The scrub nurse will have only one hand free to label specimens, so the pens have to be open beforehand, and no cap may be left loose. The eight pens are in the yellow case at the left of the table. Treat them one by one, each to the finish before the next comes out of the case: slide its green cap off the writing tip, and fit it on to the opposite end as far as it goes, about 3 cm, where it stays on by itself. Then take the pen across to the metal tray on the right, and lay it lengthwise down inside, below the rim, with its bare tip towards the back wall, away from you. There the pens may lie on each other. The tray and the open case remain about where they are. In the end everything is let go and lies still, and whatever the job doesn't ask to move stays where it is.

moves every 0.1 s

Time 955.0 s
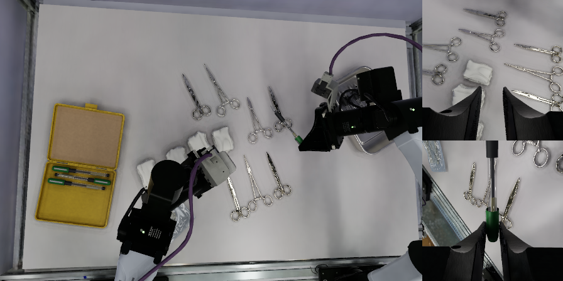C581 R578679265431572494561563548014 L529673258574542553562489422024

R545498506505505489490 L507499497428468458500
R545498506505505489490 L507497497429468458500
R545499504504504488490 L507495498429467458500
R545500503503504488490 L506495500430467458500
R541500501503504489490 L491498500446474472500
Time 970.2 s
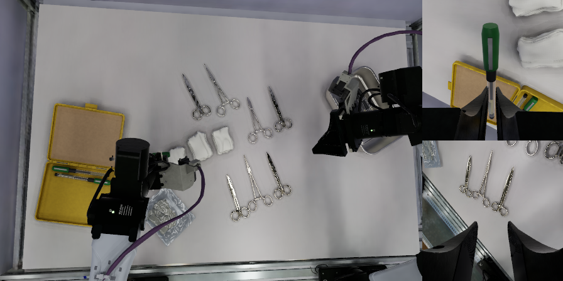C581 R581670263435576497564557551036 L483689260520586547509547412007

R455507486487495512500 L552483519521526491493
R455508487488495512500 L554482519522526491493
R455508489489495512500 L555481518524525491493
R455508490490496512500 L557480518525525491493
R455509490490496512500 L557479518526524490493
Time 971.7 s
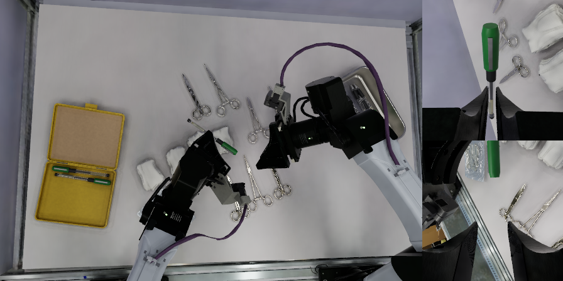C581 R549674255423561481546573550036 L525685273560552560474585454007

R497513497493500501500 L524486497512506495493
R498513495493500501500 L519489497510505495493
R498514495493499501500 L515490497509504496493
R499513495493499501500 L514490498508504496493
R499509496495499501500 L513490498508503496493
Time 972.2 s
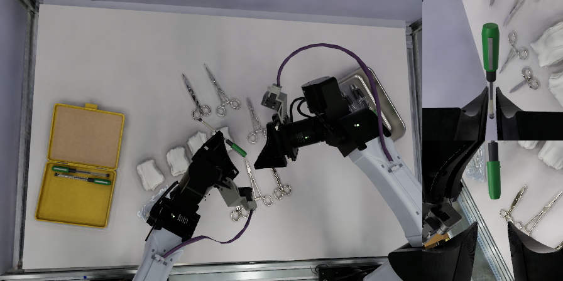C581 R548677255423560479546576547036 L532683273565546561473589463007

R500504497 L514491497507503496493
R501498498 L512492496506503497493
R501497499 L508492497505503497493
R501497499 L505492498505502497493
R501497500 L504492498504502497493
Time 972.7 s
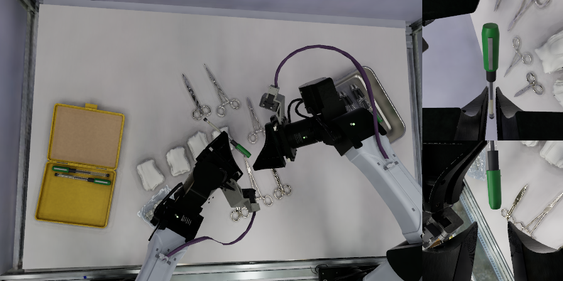C581 R548678254422559477545577545036 L534683272566543561473590466007

R501498500 L504493498504502497493
R501498500 L504493498503502497493
R501498500 L504494498503501497493
R501498500 L504494498502501498493
R501498499 L503495498
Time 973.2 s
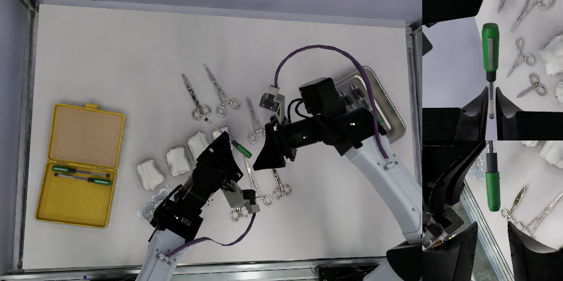C581 R548678254422559477545577545036 L535682272567541562474591468007

R500498500 L502496499
R500498500 L500497499
R500498500 L500497499
R501498500 L500498499
R501498500 L500498499
R500498500 L500498499
R500498500 L500498499
R500498500 L500498499
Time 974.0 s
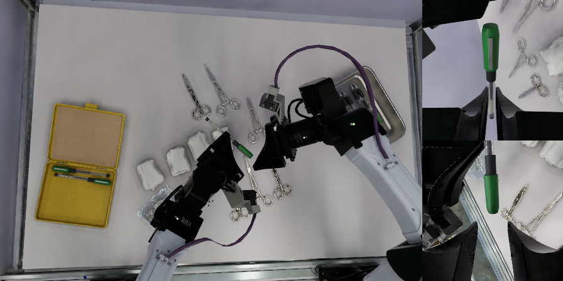C581 R548678254422559477545577546036 L535681272567540562474592469007

R501498500
R501498500
hold
L500502500
L500502499
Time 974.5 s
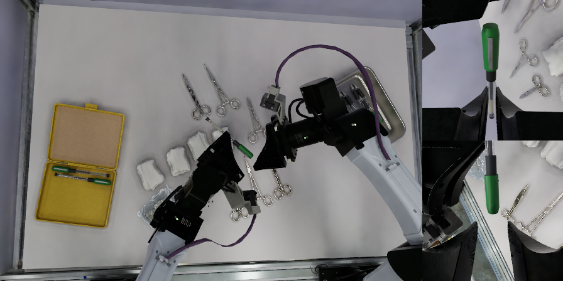C581 R548677254422559478544577546036 L535681272568539562474592470007

L500502500
L500502499
hold
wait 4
L507500495500502500493
L514499490500505500493
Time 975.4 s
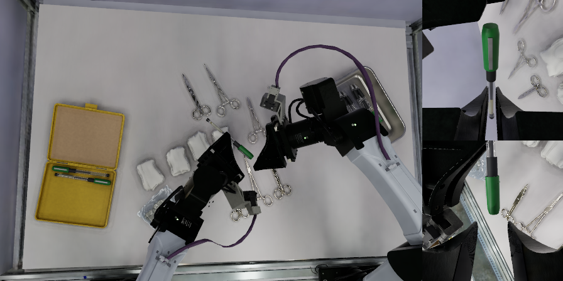C581 R548677254422559478544577546036 L536681271568540561474591469007

R500501500500500499494 L521499485500507500493
R500501500500500499494 L522499484500507500493
R500501500500500499487 L515498489501505500493
R500501501500500500492 L508498495
R500501502500501500494 L502498500
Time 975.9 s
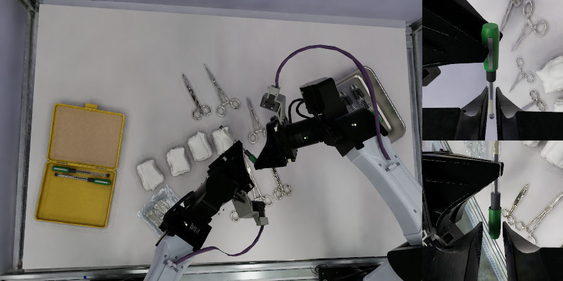C581 R548677254422559477544577546023 L543681266572541556472591470007

L500498502
L500498502
L500498502
R500501500500500499478 L500498502
R500501500500500499478 L500498502
R499500499499500500485 L500499502
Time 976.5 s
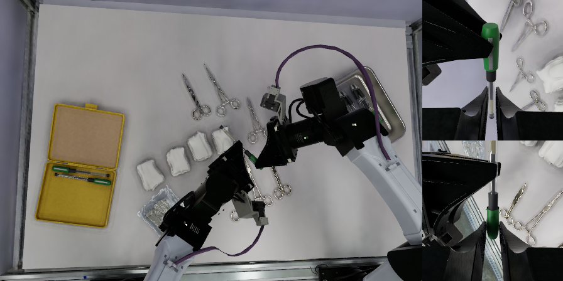C581 R549677254423559478545576546014 L543681266572541556472591470007

R499499499499500501486 L500498502
R499499500499500500486 L500498502
L500498501
L492498508501497500493
L484498514501494500493
L476498519501491500493
L470498523501489501493
L471499522501490501493
L475499518501492500493
L480498514501494500493
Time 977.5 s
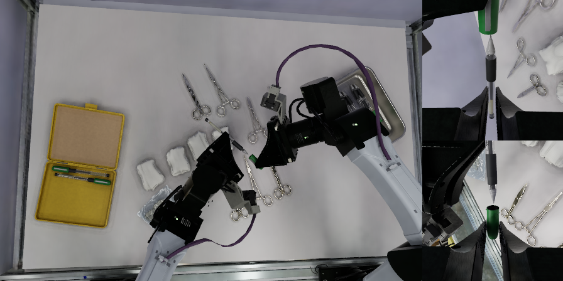C581 R548677254423559478545576546014 L535681272567541562474591468007

L482498512501495500493
R500502500 L486498510500496500493
R500502500 L490498507
R500502500 L494498505486489485493
R500502500 L496498503471480471493
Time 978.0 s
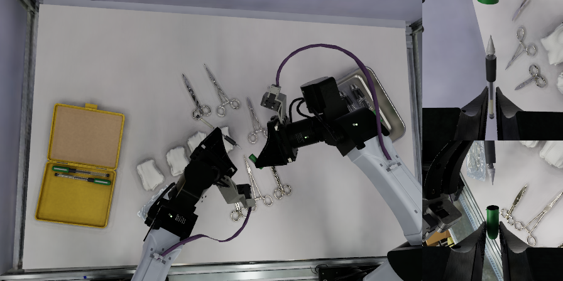C581 R548677254422559478545576546014 L530682275564541565481591462007

R500502500 L498498503458472458493
R500502500 L499496503451468451493
R500502500 L498497502447465448493
L498501499444465446493
L499503497442465446493
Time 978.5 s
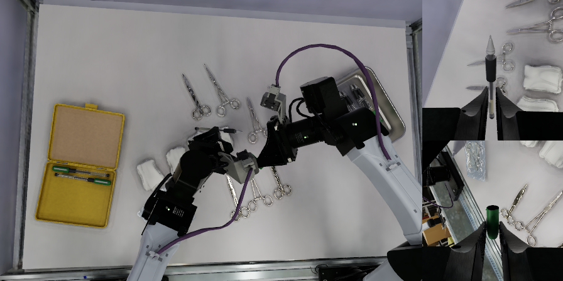C581 R548677254423559478545576546014 L530679276561539569545554429007

L501504496441465445493
L503505496441465445493
L504506496440466445493
L504507497440466445493
L503505498441466445493
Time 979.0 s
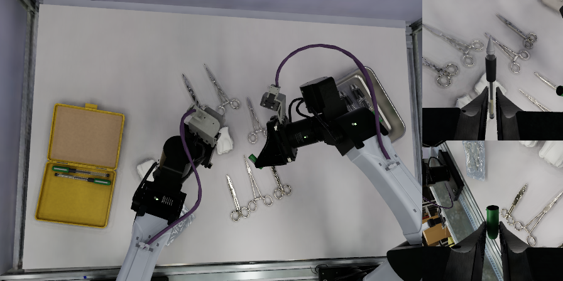C581 R548677254423559478545576546014 L529680275559544568581469450007

L504502499442465445493
L505500500443465445493
L504500501443465444493
L503502501443465444493
L503504499460471461493
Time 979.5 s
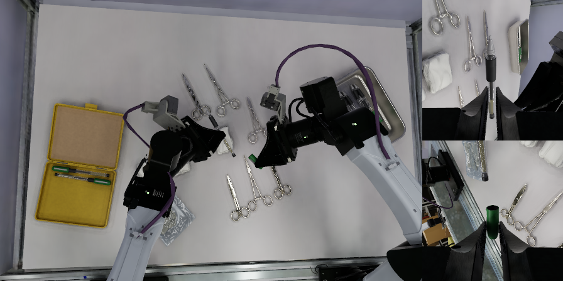C581 R548677254423559478545576546014 L530679275560547565548414518007

L505503500478476478493
L507499501493481493493
L508496502502483501493
L504494503504487502493
L498493505505490501493
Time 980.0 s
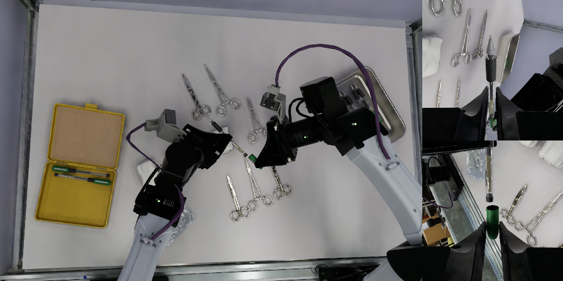C581 R548677254423559478545576546014 L533681274553550568535413536007

L493495507503492501493
L494498505502494501493
L495498503501496500493
L496498502501497500493
L497498501
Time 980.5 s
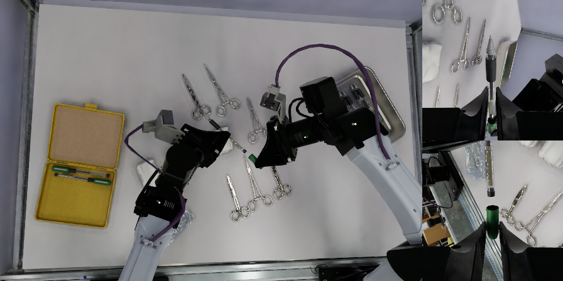C581 R548677254423559478545576546014 L532680276549549572534413536007

L498498501
L499498500
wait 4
L502501499
L504502498
L505502498
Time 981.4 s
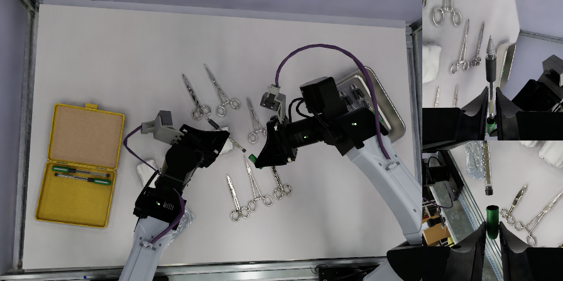C581 R548677254423559478545576546014 L532679276548548573533413536007

L505502498
L504502499
L502502499
L501502500
L502503499
L501503499
L501503500
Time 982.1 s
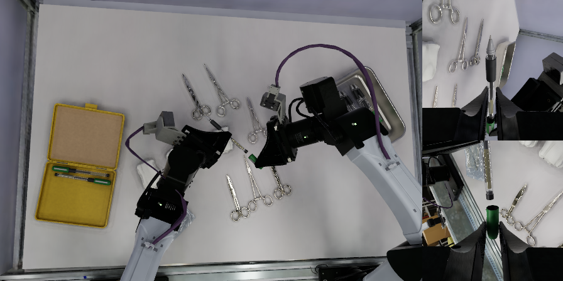C581 R548677254423559478545576546014 L533679275548548573533412535007

L500503500
L500503500
L500503500
L500502500
L500502500
L500502500
L500502500
L500502500
L500502500
L500502500
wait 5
L501501499500501500493
hold
hold
hold
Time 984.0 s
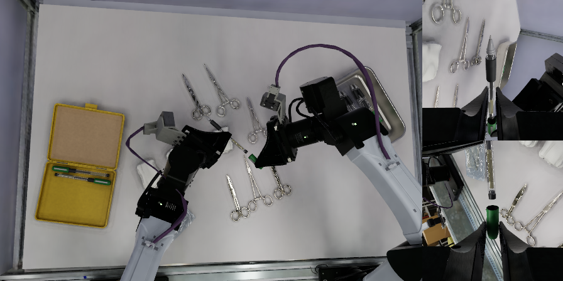C581 R548677254423559478545576546014 L533680275548548573533413536007

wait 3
L506500496500502500493
L511500492500504500493
L515500489500505500493
L515500489500505500493
R498499502501500502490 L518500484499507499493
R496498505503500503490 L522500479497509497493
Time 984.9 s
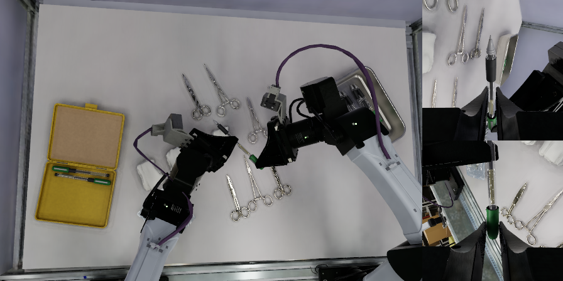C581 R549677254423560477546577545014 L537680272552548571535413534007

R493497508505500505490 L528500470496512496493
R491496511506500506490 L533500463495515495493
R491496511506500506490 L527500468495513495493
R491497511506500506490 L521500471495512496493
R489496514508500507490 L525499466495515496493
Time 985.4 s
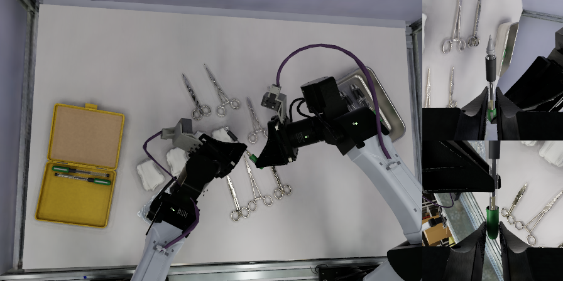C581 R549677254422559478545577545014 L542680268556548567534412534007

R488495515508500508490 L528499462495517496493
R488495516509500508490 L528498462495517496493
R487493518510500508490 L530497460495519496493
R486493519510500509490 L532496458495520495493
R485492520511500510490 L533496455495521495493
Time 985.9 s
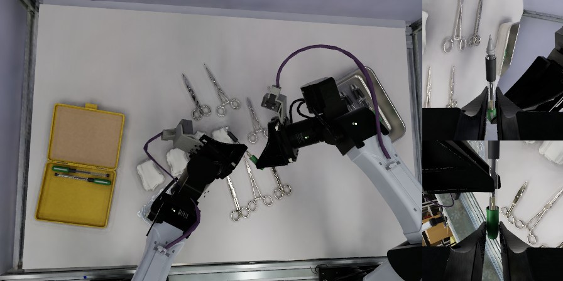C581 R549677254423559477546577544014 L543681268556548567534413535007

R484492521511500510490 L535496453494522495493
R483492522512499510490 L536496451494523495493
R483491523513499511490 L537495449494524494493
R482491524513499511490 L537495449494525494493
R481490525514499511490 L537494449494525494493
